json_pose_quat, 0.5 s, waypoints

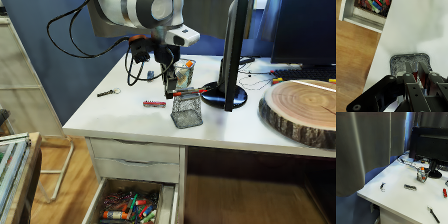R 495 278 121, 2 -1 -100, 6 100 -1, 17. Camera 332 -324 478, 21 80 -56, 96 -27 -2
{"arm": {"position": [0.495, 0.278, 0.121], "rotation": [0.010, 0.031, 0.999, -0.004], "gripper": 0.017}}

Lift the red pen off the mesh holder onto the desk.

{"arm": {"position": [0.494, 0.276, 0.122], "rotation": [-0.001, 0.029, 1.000, -0.001], "gripper": 0.000}}
